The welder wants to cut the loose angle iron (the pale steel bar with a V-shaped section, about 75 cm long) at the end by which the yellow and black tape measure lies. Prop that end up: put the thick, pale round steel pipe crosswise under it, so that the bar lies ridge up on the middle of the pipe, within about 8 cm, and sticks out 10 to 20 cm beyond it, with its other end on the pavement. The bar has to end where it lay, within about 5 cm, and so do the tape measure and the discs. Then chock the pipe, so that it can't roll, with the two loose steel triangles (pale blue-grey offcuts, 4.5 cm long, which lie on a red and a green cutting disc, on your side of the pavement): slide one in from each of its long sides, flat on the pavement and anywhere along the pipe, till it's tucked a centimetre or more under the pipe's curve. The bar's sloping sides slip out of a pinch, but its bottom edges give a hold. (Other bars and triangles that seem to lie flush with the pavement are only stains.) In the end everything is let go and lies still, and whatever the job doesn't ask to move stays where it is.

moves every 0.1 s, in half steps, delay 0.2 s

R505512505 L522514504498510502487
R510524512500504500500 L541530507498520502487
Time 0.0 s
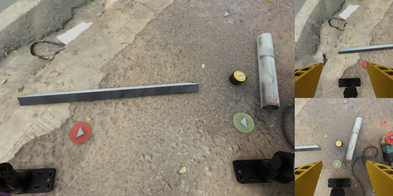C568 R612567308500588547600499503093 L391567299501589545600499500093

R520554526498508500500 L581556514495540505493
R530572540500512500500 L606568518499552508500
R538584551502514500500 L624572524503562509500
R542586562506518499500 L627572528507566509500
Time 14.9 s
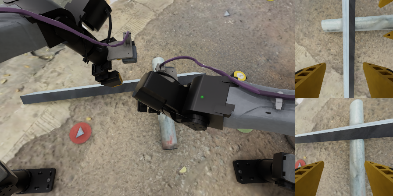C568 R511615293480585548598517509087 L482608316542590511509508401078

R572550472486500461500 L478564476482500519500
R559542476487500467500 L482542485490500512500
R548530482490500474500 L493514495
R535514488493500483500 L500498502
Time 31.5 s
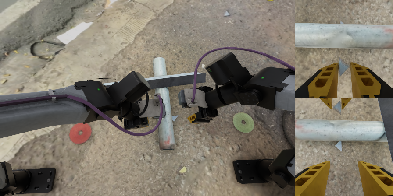C568 R541628288449586499494497600059 L504634281548587502508498400022

R518484481494496501500 L512500502
R513482486 L508500501
R510482490 L508500501
R510482490 L508500501
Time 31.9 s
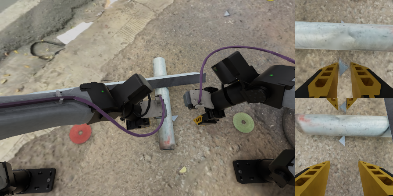C568 R544627286451587496492500600059 L505635282549587503510498400022

R508484491 L506500499
R505490493 L504500499
R503496496
hold
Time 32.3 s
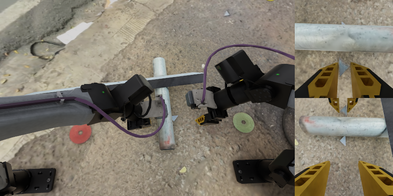C568 R545625285449586496491500600059 L506635282549587504509499400022

hold
hold
hold
hold
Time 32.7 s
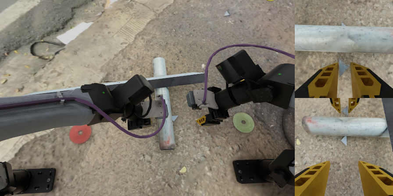C568 R545625284449586495491501600059 L506635282550587504509499400022

L502512502498506498500
L505520505499512496500
L508526503499510494500
L509524497498512489500
L507516497498510487500
L503518494498508489500
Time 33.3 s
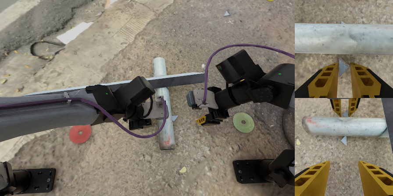C568 R545625284449586495491501600059 L508638282550586504508500400022

L501520494497508495500
L501522494496506497500
L503518492496506499500
L506512491496506499500
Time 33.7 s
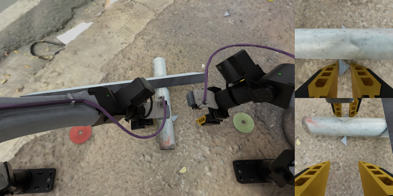C568 R545625284449586495491501600059 L510639283554584505507501400022

L509508493496506501500
L513506496496506501500
L513506496495506505500
L508508491495506507500
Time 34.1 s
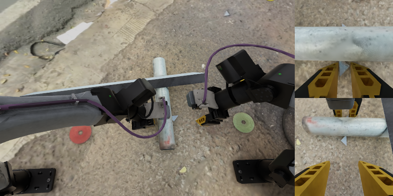C568 R545625284449586495491501600059 L511641283554584504507501400022

L504510487494506509500
L506510487496506510500
L506510487497506508500
L506510489499506506500
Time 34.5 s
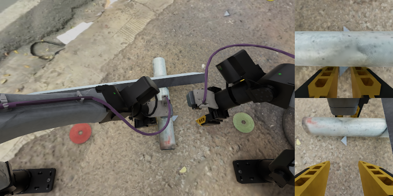C568 R545625284449586495491501600059 L512641284552585503507500400022

L504510489
L504510489
L504510489
L504510489
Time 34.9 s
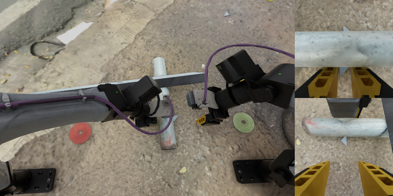C568 R545625284449586495491501600059 L512641284550586503507499400022

L500508488498504502514
L498506487498504502505
L494502489
L492500490
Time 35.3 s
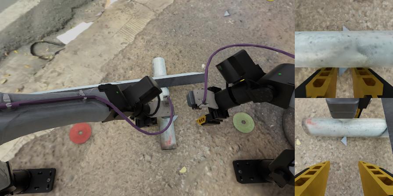C568 R545625284449586495491501600059 L513641284550587503507499400029

L483494491498504500507
L477488490498504500507
L457470489498504500531
L435450489498504502527
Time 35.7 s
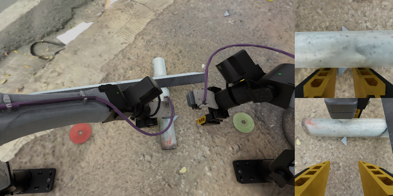C568 R545625284449586495491501600059 L513641284550587503507500400032

L413430487498504502514
L404408489
L412414491
L425432485496506499500
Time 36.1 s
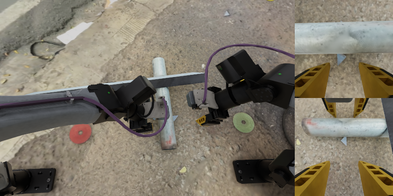C568 R545625284449586495491501600059 L506636283549587503507500400060

L445466478494508501500
L455490476491508505500
L465496478491508503500
L471490483494506501500
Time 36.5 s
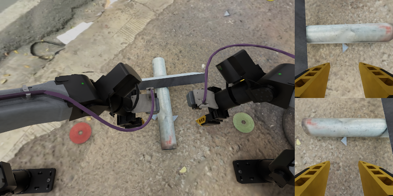C568 R545625284449586495491501600059 L499627284551586505507502400060

L472490483494506501500
L474488485494504501500
L478488486494504499500
L489488492
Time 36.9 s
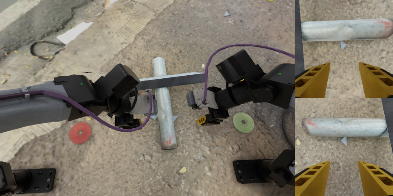C568 R545625284449586495491501600059 L497628283549587503506500400060

L495494493
hold
hold
hold
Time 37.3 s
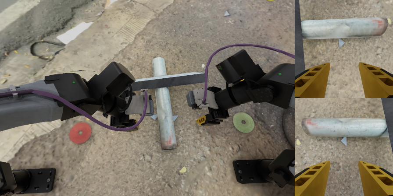C568 R545625284449586495491501600059 L496626281550586501504499400060

hold
hold
L505508505502498500460
L508516510502498500460
L517532517502498500460
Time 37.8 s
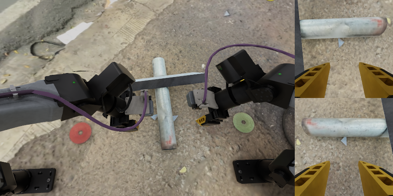C568 R545625284449586495491501600059 L495626281550587500504498400051

L526550525502496500480
L535566532502496500494
L538576537
L538560537502494498500
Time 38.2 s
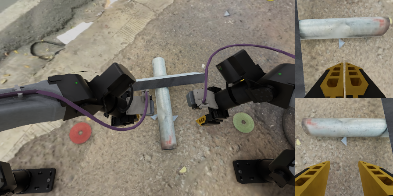C568 R545625284449586495491501600059 L496628282550587500504498400000

L538540539505494497500
L539526535507494493500
L539522533507494493500
L538520529507494495500
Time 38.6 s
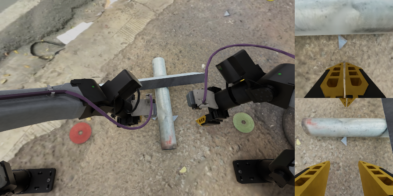C568 R545625284449586495491501600059 L498638283547588498504496400000

L536522527505494497500
L538518525505494497500
L536514525505494497500
L537514523505494497500
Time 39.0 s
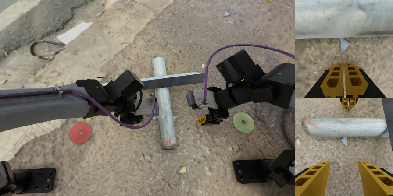C568 R545625284449586495491501600059 L500640285549587499504497400000

L535514520505494497500
L535514518504494499500
L536514516504494499500
L536512516504494499500
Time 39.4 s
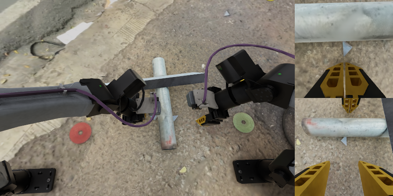C568 R545625284449586495491501600059 L502640286549587500504497400000

L530514515504494499500
L526516515504494501500
L524516514504494501500
L522510514504494501500
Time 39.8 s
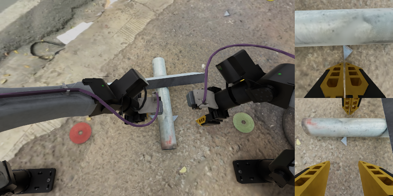C568 R545625284449586495491501600059 L504640286550587500504497400000

L520502514504494501500
L508488512504494501500
L498476512504494501500
L474450508504494501540
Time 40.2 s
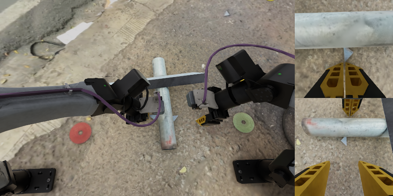C568 R545625284449586495491501600059 L505640286550587500505497400000

L452422508504494501540
L444410505504496499540
L440420504504496501521
L452462498499500504513
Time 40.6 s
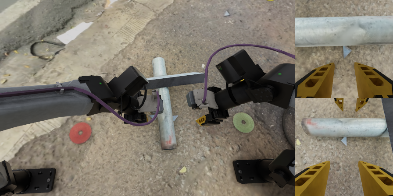C568 R545625284449586495491501600059 L503633286551586501506498400044

L465498490497502508500
L476512488497502508500
L483508491497502506500
L487502494
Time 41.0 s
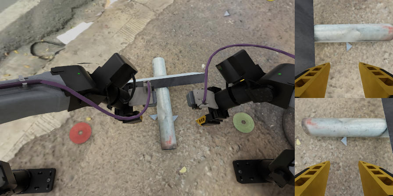C568 R545625284449586495491501600059 L498625288552586504508500400060

L489500496
L490500496
L494498499
L496494499
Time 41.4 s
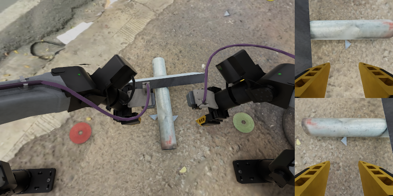C568 R545625284449586495491501600059 L497627287550587502507499400060

L500492500
L500494500
hold
hold
